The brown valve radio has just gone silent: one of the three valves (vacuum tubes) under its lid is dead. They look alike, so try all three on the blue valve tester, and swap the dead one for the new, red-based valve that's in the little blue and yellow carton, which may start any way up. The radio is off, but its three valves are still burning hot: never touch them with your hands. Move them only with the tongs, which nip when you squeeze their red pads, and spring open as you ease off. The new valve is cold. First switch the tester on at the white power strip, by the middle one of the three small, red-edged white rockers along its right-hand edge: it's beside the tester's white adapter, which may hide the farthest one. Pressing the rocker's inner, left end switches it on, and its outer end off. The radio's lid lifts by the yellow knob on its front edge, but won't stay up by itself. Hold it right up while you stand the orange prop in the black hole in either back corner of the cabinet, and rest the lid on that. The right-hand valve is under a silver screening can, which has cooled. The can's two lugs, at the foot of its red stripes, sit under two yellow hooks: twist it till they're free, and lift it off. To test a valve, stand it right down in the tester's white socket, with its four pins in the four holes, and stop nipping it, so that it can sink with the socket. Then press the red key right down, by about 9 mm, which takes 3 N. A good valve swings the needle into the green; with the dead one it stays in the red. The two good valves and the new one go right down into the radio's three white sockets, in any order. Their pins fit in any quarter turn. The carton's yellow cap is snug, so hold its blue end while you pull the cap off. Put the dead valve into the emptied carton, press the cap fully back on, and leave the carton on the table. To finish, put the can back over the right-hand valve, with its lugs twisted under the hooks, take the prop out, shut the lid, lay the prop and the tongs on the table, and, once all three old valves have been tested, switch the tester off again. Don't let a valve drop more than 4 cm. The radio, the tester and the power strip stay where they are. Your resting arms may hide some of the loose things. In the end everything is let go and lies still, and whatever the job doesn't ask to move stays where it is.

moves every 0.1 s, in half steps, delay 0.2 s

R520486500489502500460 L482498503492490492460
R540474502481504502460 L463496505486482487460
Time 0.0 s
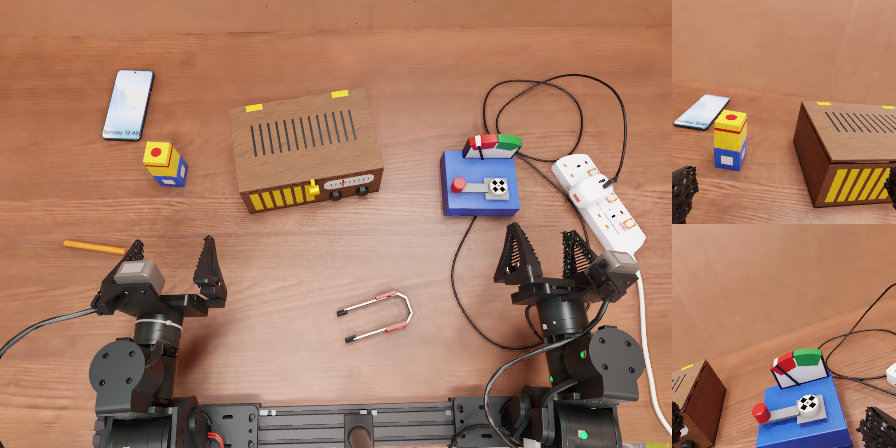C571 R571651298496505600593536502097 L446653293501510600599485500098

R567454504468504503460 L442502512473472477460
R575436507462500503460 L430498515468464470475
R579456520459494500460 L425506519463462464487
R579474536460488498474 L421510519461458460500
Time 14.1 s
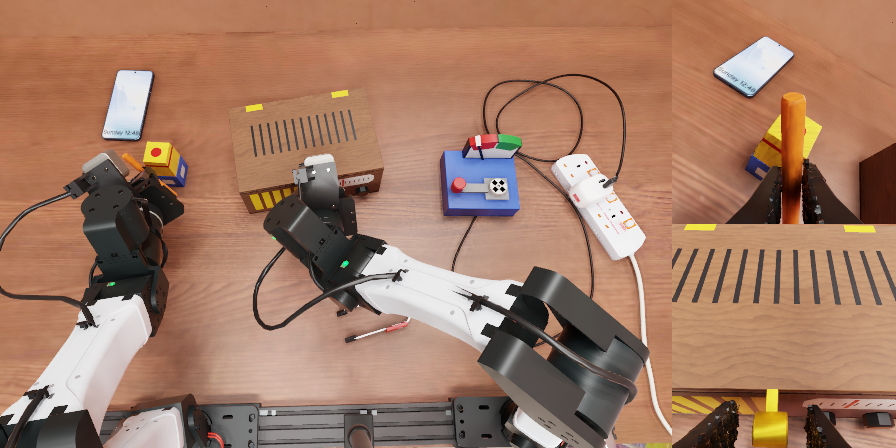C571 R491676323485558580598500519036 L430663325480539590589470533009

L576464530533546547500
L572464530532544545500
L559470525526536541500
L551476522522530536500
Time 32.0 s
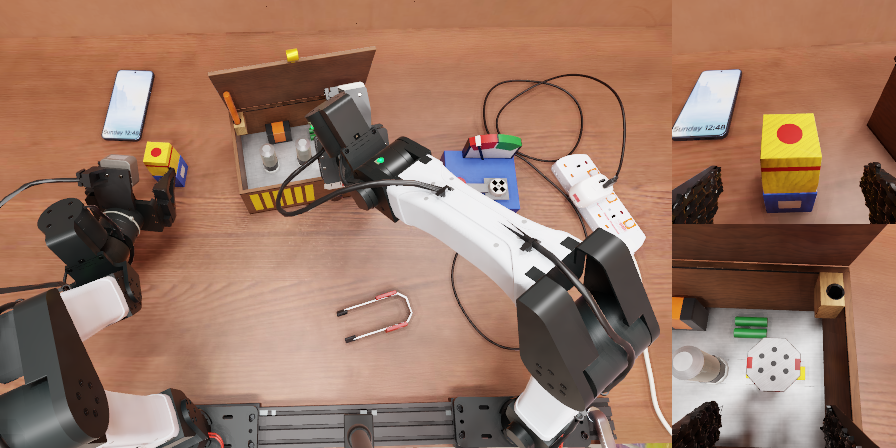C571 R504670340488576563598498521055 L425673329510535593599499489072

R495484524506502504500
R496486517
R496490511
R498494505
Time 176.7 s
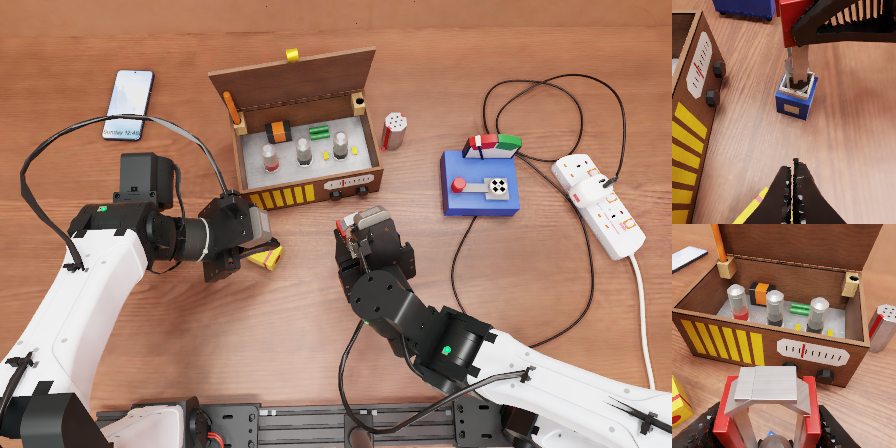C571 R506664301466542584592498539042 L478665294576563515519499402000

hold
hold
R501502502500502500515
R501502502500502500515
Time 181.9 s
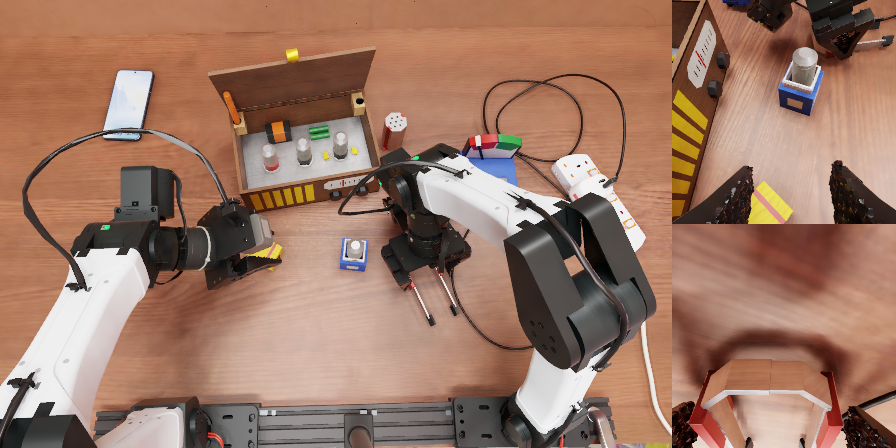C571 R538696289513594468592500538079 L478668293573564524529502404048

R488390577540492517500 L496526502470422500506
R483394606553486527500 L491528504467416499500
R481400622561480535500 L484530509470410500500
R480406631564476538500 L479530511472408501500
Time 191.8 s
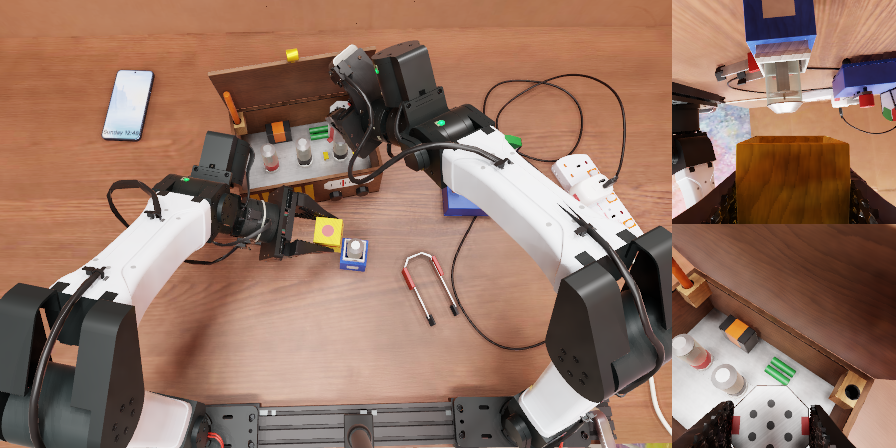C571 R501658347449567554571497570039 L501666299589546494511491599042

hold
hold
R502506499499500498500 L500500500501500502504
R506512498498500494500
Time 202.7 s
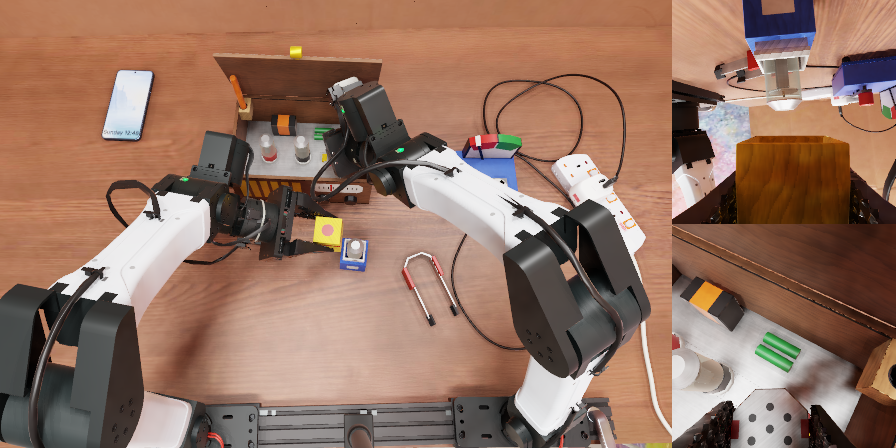C571 R501678346465574557588505547039 L500666299589546494511491599042

R502498499503494492500
R503498501502496495500
R502496504
R502496504
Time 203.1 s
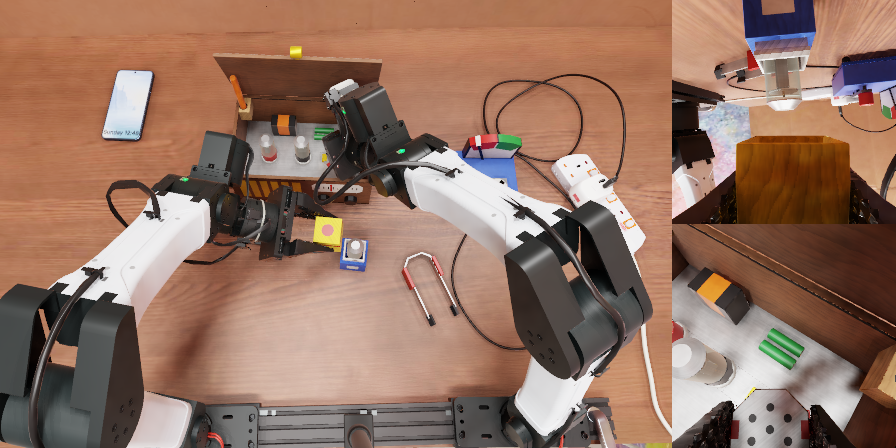C571 R501678345464574557586502552039 L500666299589546494511491599042

R502498506
R502498506
R502498506
R501496502502508499500
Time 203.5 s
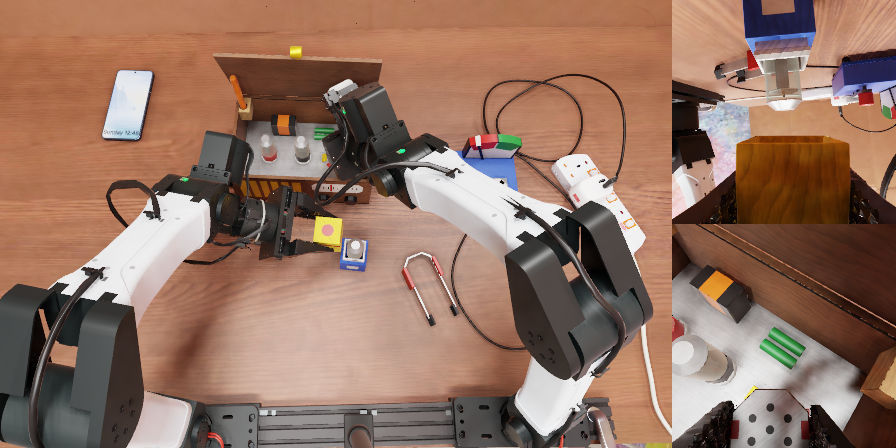C571 R501678345464574556585501553039 L500666299589546494511491599042

R497496499502514499500
R497498499502520499500
R498498501502524499500
R500498500502526499500
R501496502503528501500
R501498502503528501500
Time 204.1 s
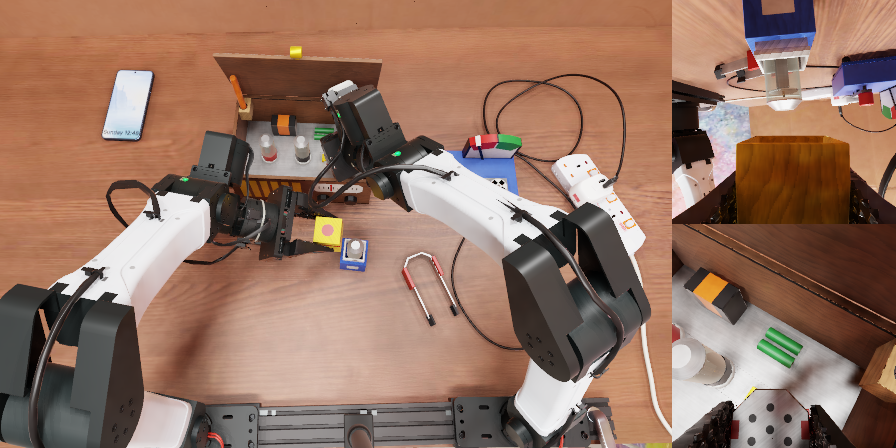C571 R501678345468574559589501546039 L500666299589546494511491599042

R501498502501528502500
R500500504501528502500
R500500504501528502500
R498500505503532501500
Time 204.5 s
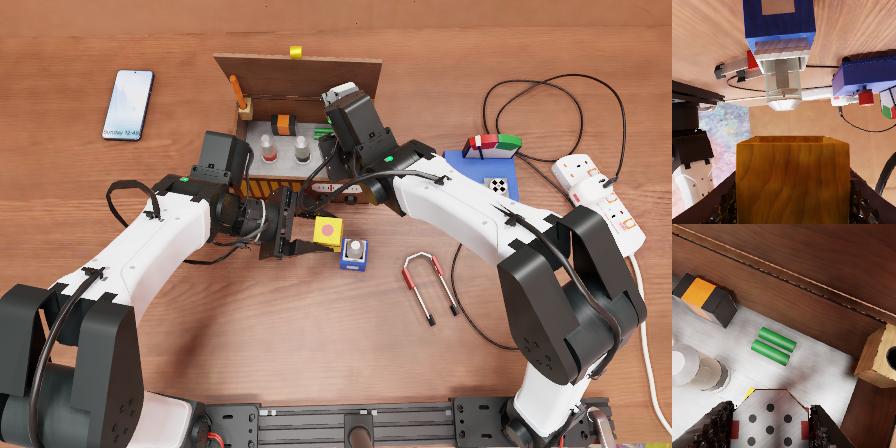C571 R501678345475574562593501537039 L500666299589546494511491599042

R497502508503534501500
R497504508503540501500
R497508508503544501500
R497508508503546503500
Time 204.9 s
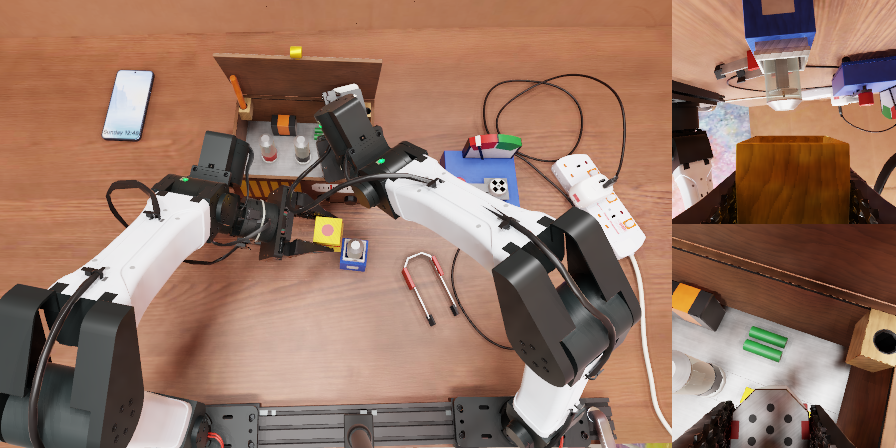C571 R502678345483575564597500525039 L500666299589546494511491599042

R497510508505546502500
R497514508505546502500
R499514507504546500500
R499514507504534500500
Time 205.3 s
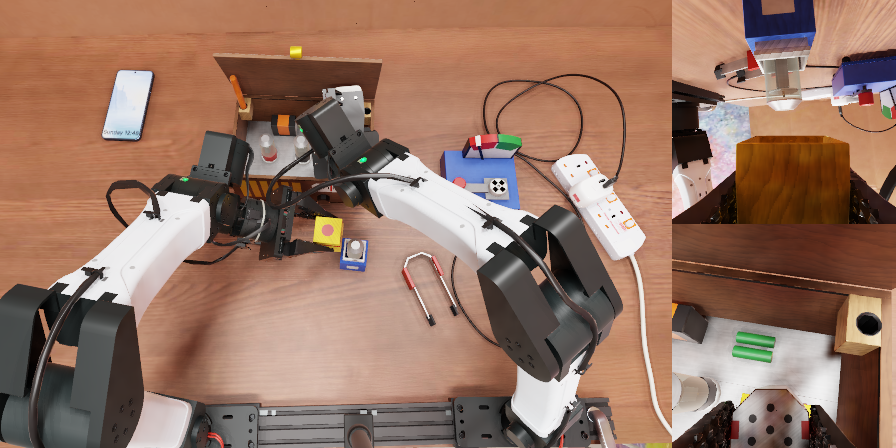C571 R502678345495575566600501507039 L500666299589546494511491599042

R496514506505522502500
R496516506504514500500
R496516506503512501500
R500500500500500500500
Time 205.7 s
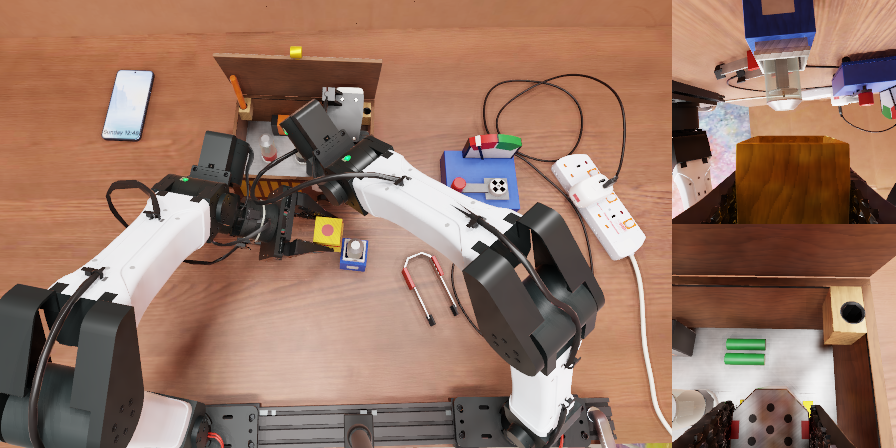C571 R502678345502574567600501496039 L500666299589546494511491599042

hold
hold
hold
hold
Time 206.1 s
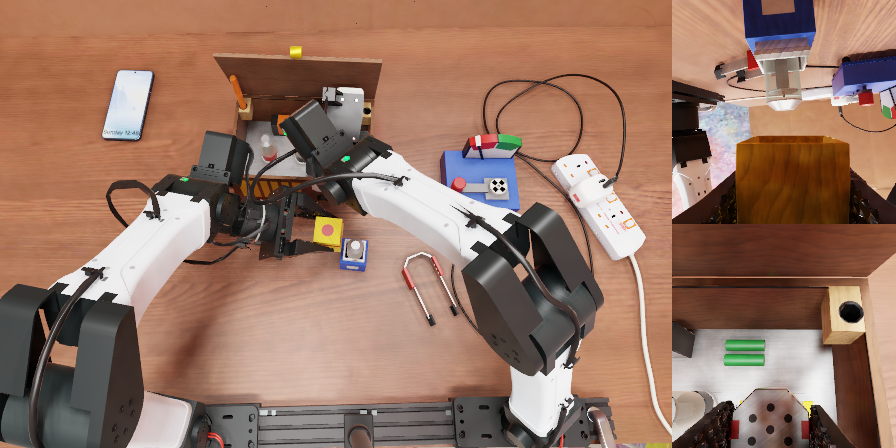C571 R502678345502574567600501495039 L500666299589546494511491599042

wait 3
R498484501503500503517
R498466501506500504517
R494434492506500508510
R485402480506498513500
R523416453487498514500
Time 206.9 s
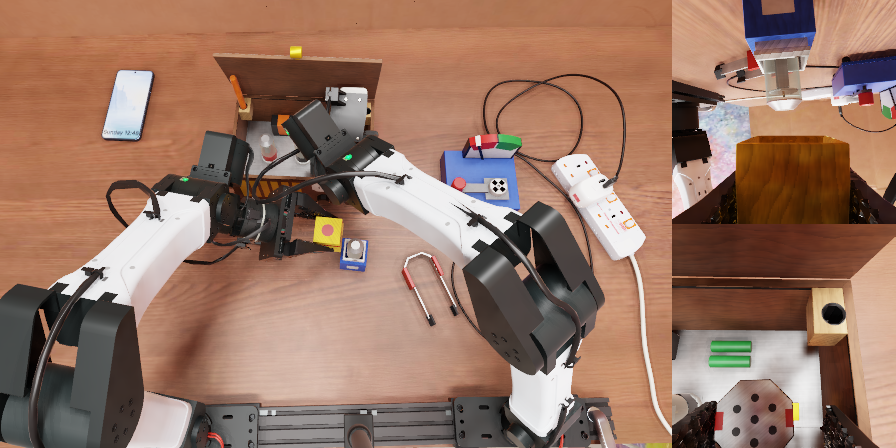C571 R505678345506575566600497495056 L500666299589546494511491599042

R566436430470502515500
R571454437469504514475
R546480454473502514475
R484494468485494520488
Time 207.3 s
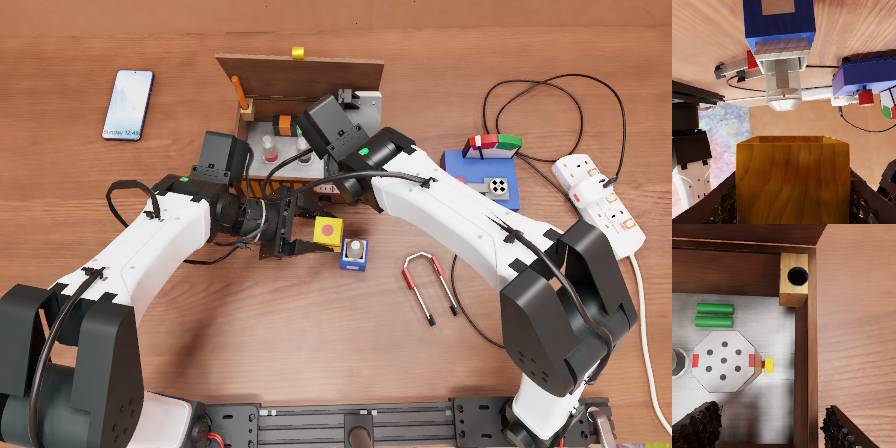C571 R518672335512584553599491492043 L500666299589546494511491599042

R458494474490490522500
R454484485497492523500
R455480487499492522500
R456480489501494522500
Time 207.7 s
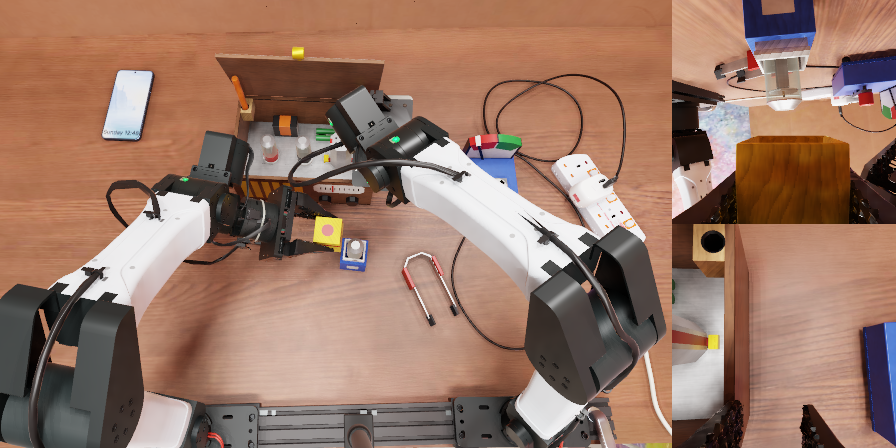C571 R522673332512588547599490493031 L500666299589546494511491599042

R457480490501494522500
R461480491502494519500
R469482494500496515500
R477492492500498509500
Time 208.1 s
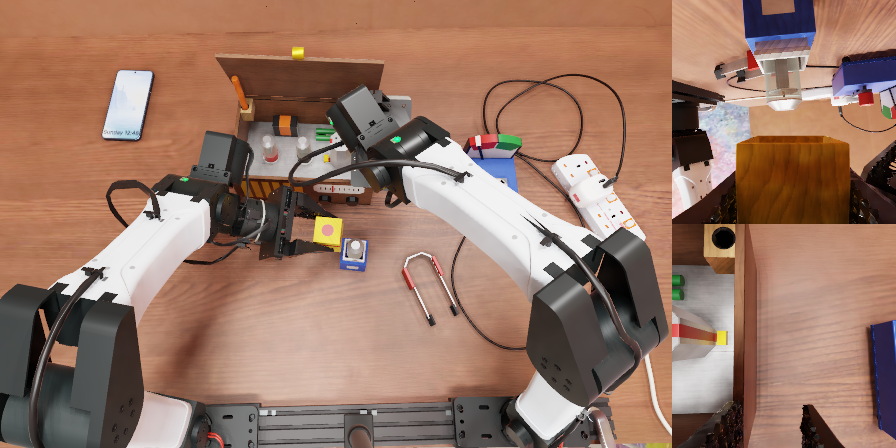C571 R520672332507588547600495494031 L500666299589546494511491599042

R483498496
R491498500
R496498502
R500496504
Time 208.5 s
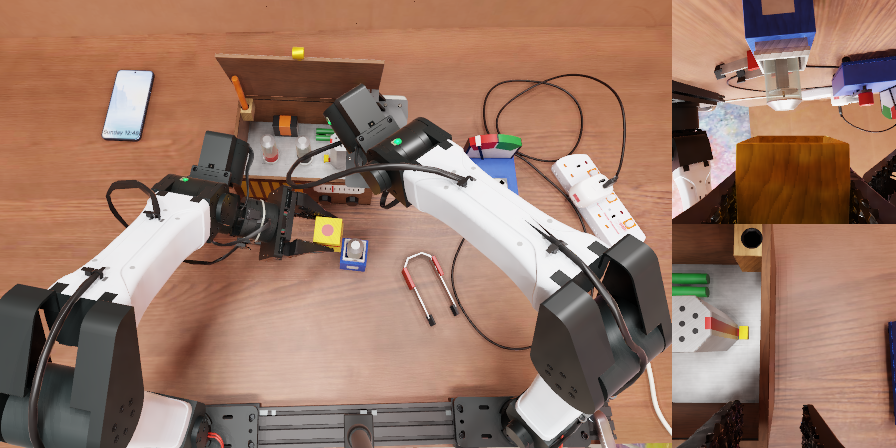C571 R517671331503589546600499495031 L500666299589546494511491599042

R500496504
R500498504
R500498504
R499496503
R500498504
R500496504
R499498503
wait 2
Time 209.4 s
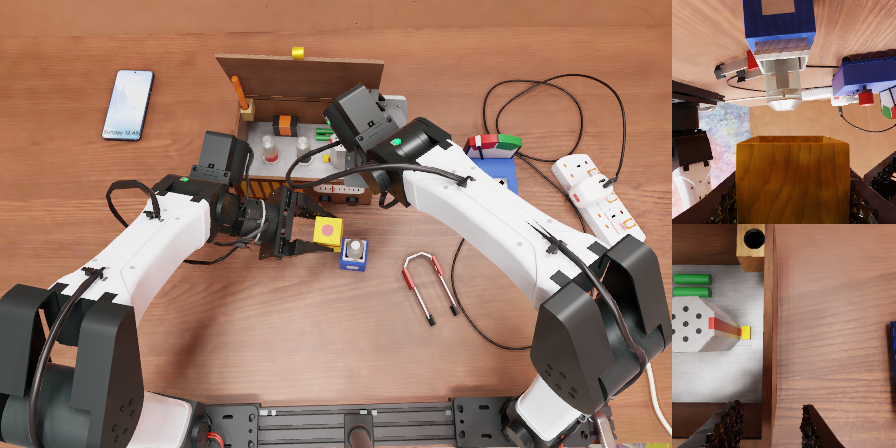C571 R517671331503588546600499495031 L500666299589546494511491599042

hold
L524502496
L549504492501500497490
L563506484
L561508480488498498504
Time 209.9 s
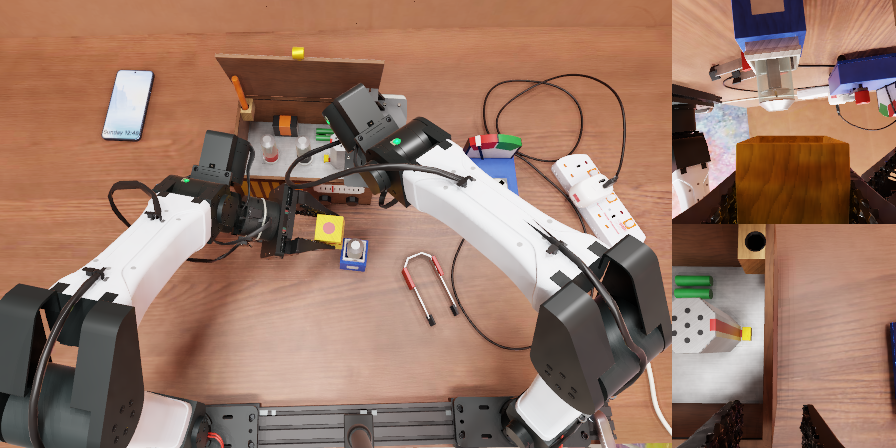C571 R517671331503588547600499495031 L504666301589545496511485598042

L536508487485496500500
L513508490486496502490
L502508495490496502490
L501518497493498503504
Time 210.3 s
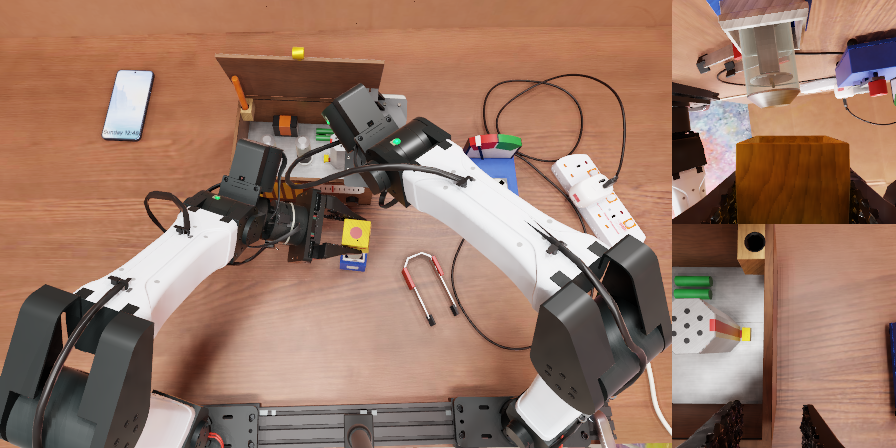C571 R517671331503588547600499495031 L511666299590543495511488599042

L501530497491498504500
L501540497489500505490
L500548496485500506490
L500546496487500506504
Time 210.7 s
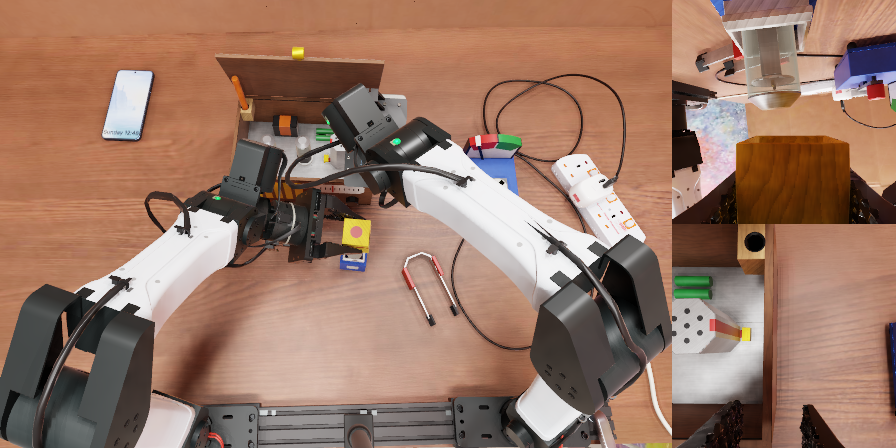C571 R517671331503588547600499495031 L511667299590544495511490599042

L502538495491500504500
L503534497493500503490
L502536495491500504490
L501538493489500505504
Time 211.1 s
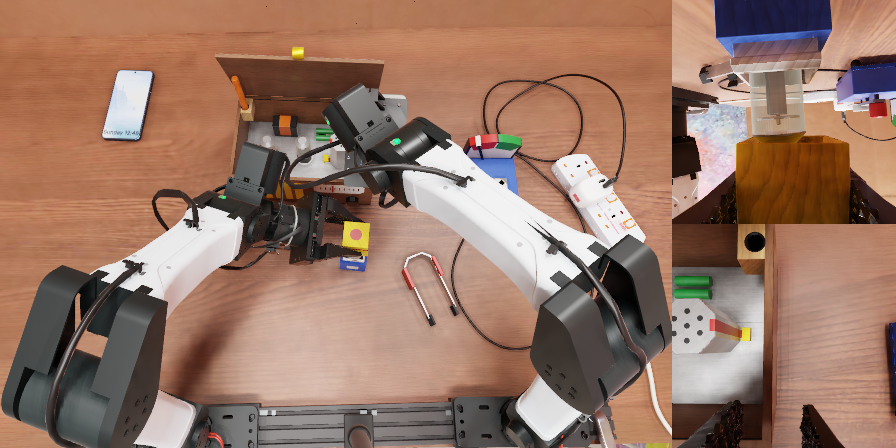C571 R517671331503588547600499495031 L511671299589545494510493599042

L501538493490500507500
L501532493492500506490
L502524495493500503490
L502520495494502502504
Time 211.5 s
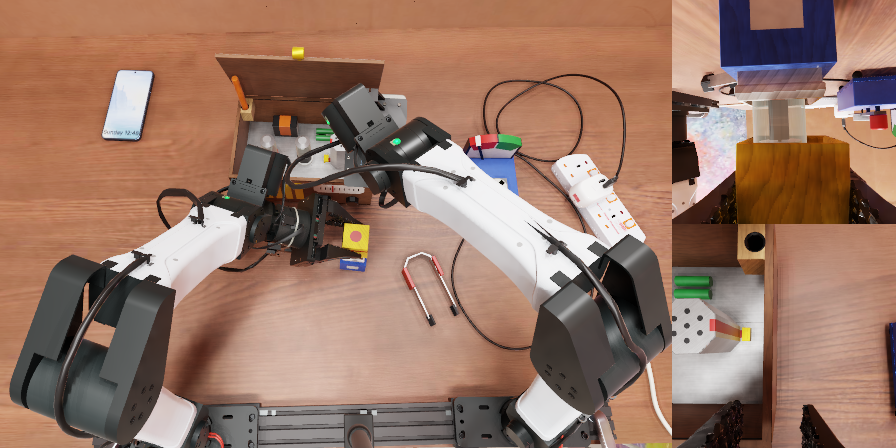C571 R517671331503588547600499495031 L511674299588546493510496599042

L501520493494502502500
L502518495494502502490
L502518495494502502490
L500516496494500502504
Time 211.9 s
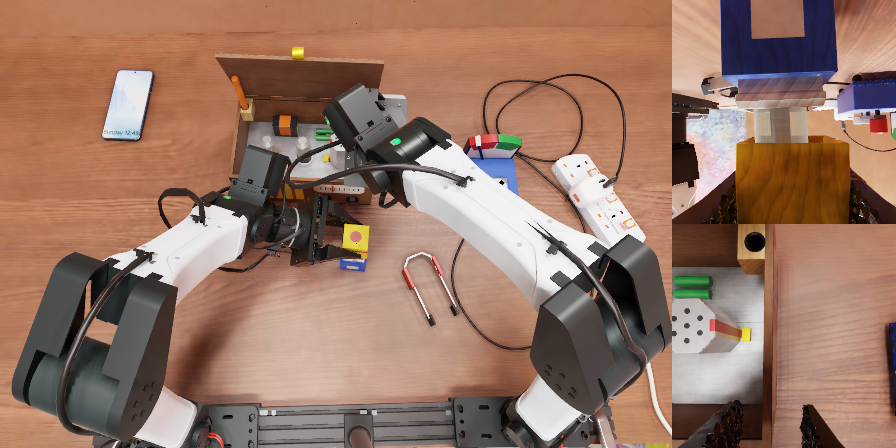C571 R517671331503588547600499495031 L511675299589546493510496599042

L499510498
L501500497500500500490
hold
L499500498500500500504
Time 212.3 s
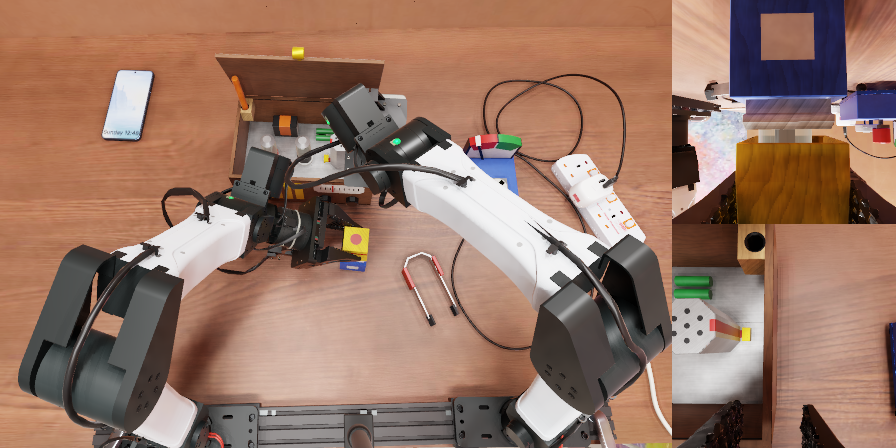C571 R517671331503588547600499495031 L511677299588547492510498599042

L499502498
L499506498498500501490
L499504498
L500502500498500501504
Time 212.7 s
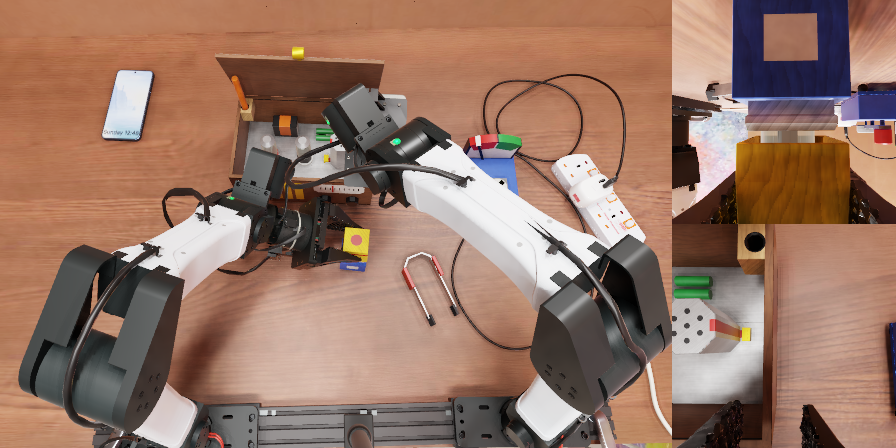C571 R517671331503588547600499495031 L511677298588547491511499599042

hold
L500502500500500500490
L500504500
L500508500498500501504
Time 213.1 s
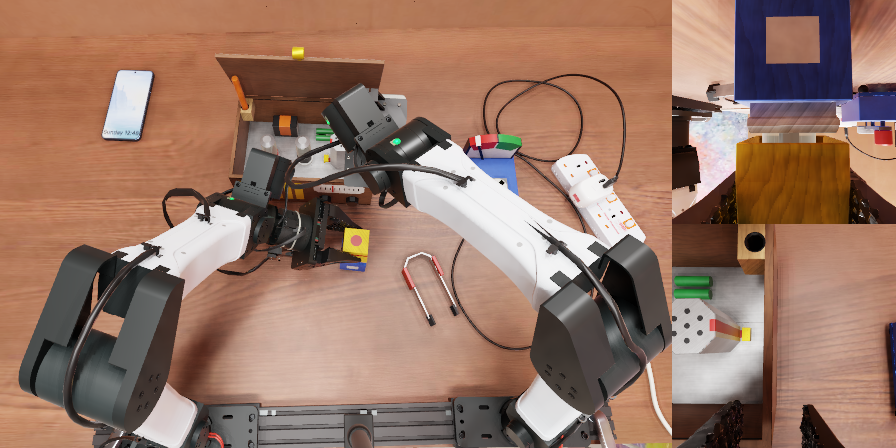C571 R517671331503588547600499495031 L511677298588547491511499599042

L499510498
L500510500496500502490
L500512500
L500516500496500502504
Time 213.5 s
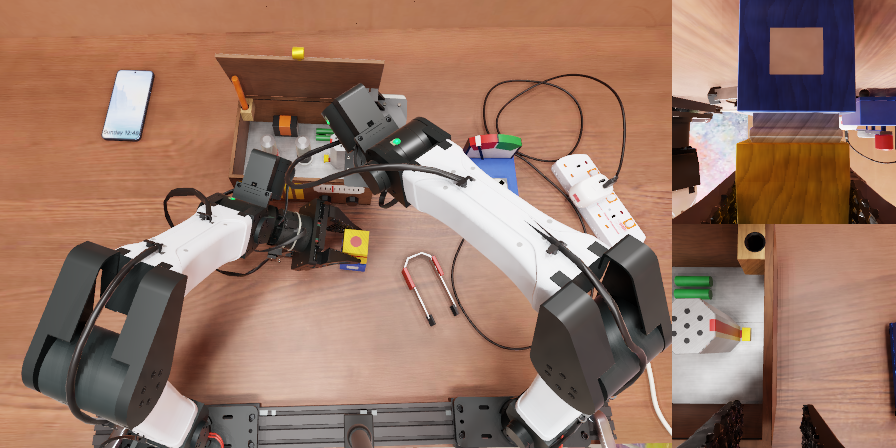C571 R517671331503588547600499495031 L511679298588547491511500599042

L500520500
L500520500496500502490
L498518501
L499510503498500501504
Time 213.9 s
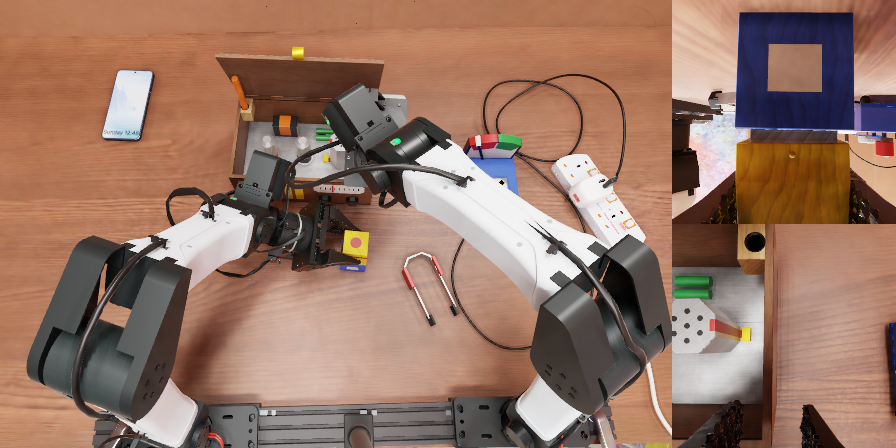C571 R517671331503588547600499495031 L511681298587548490511502599042

L499510503
L499510503499500503490
L499510503
L499510503499500503504
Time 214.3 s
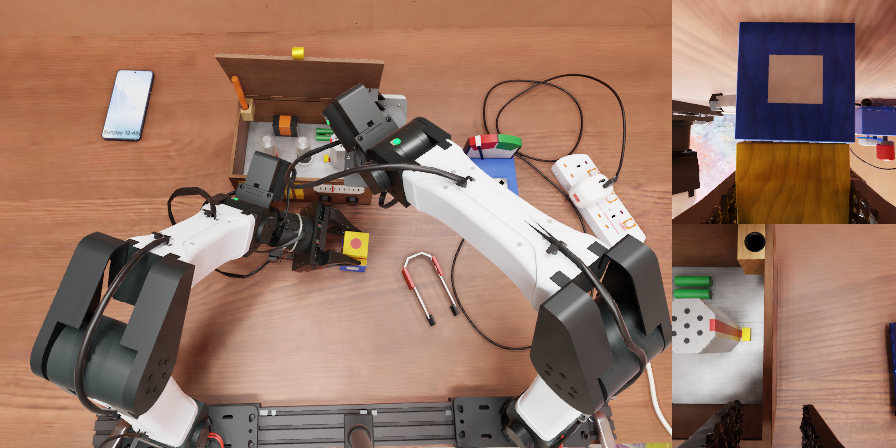C571 R517671331503588547600499495031 L511681298587547489511502599042

L499510503
L498510501499498503490
L498510501
L500490515504498498528
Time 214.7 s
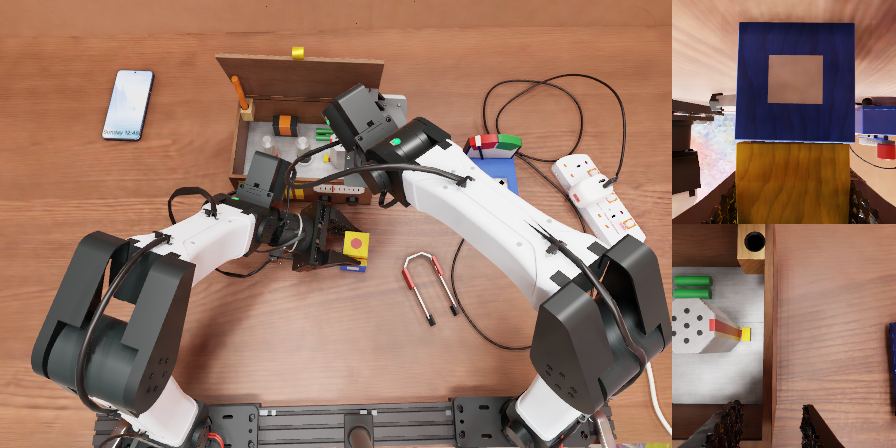C571 R517671331503588547600499495031 L511681298588547489511502599042

L501470528509498496528
L483440531510496493516
L468412536512496493500
L445388535518498492500
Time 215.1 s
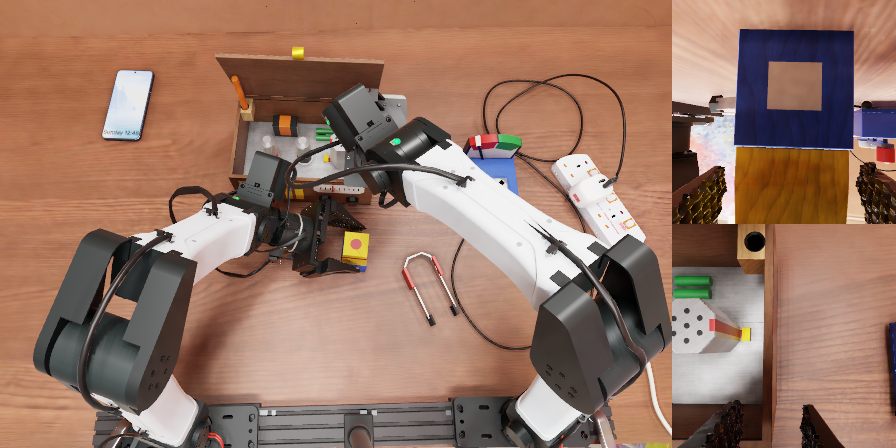C571 R517671331503588547600499495031 L511681299587548488511504599068

L437364540526500491500
L443394544540514502500
L451434547552528515500
L452460551563540525500
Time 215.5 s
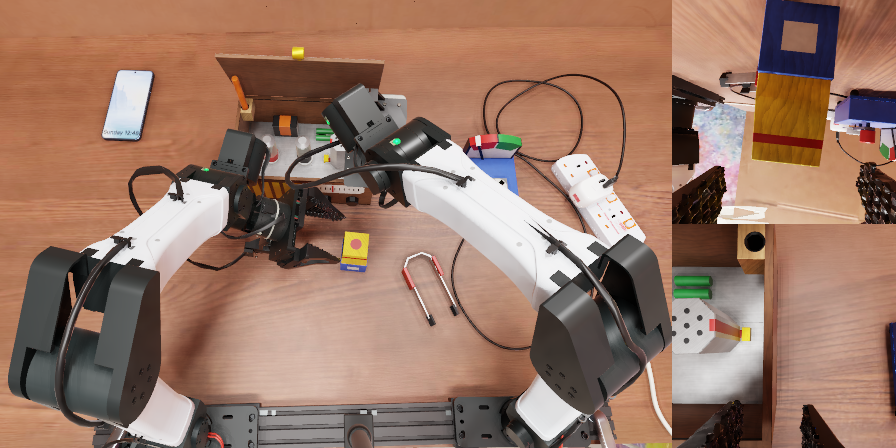C571 R517671331503588547600499495031 L501668301586550488509509599068

L446476556566544532500
L440478559568546536462
L438476557567546539462
L435478556566546541482
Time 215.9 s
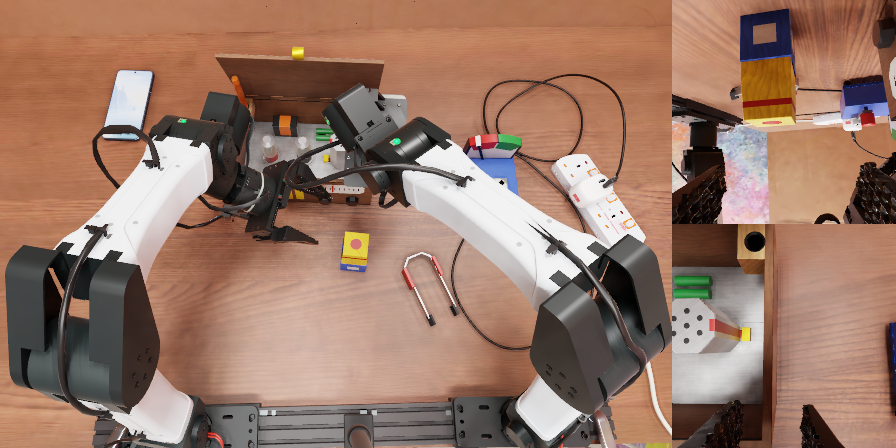C571 R517671331503588547600499495031 L494663307574565485529489595049

L434480555562546543500
L433484553560546544500
L433486553558548544500
L437476551561548545500
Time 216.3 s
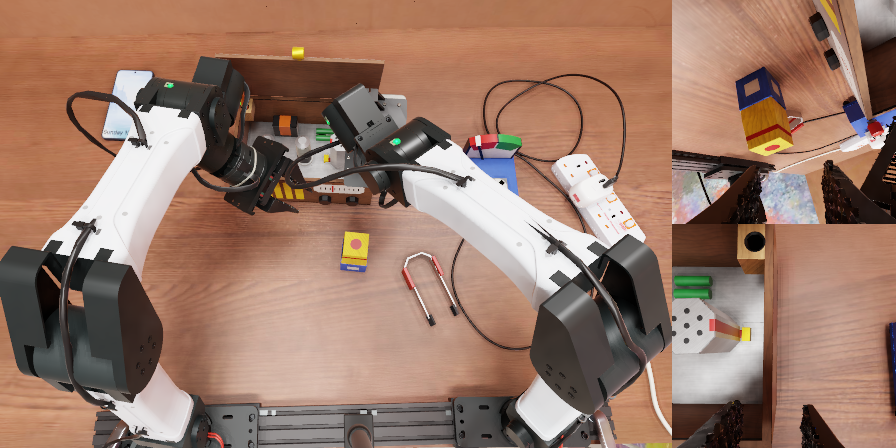C571 R517671331503588547600499495031 L487661313557582491553471580031

L443464551566548546500
L441480539559548546500
L436490532555548546500
L426494530551546548500
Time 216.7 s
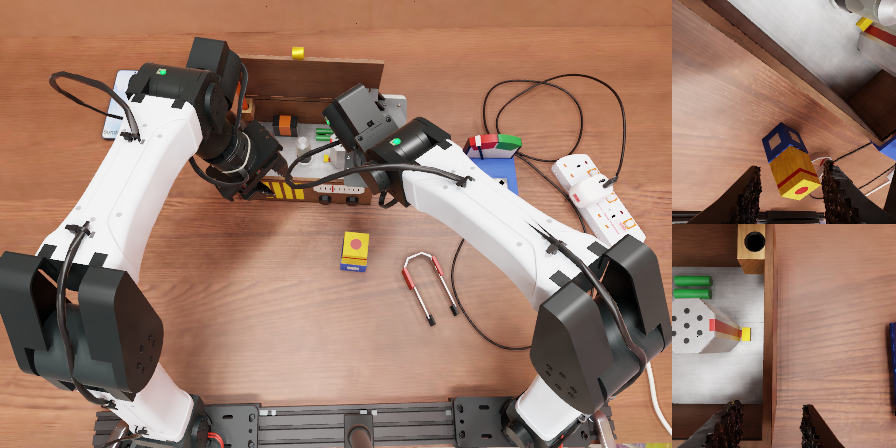C571 R517671331503588547600499495031 L479662320538593503576467557031

L417498534551542548500
L417494540552542549500
L420488537552544549500
L426492534549544548500
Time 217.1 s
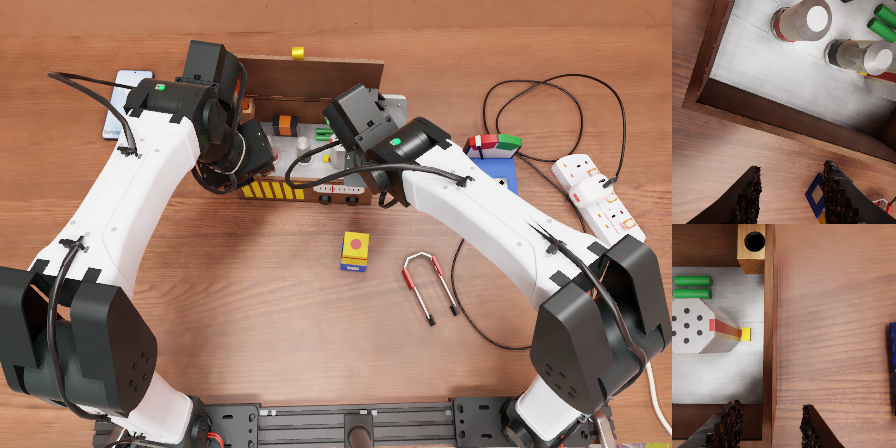C571 R517671331503588547600499495031 L471666325521596520592474530031

L431500532545542548500
L444502522534536542500
L456502515524532535500
L467486510517520523500
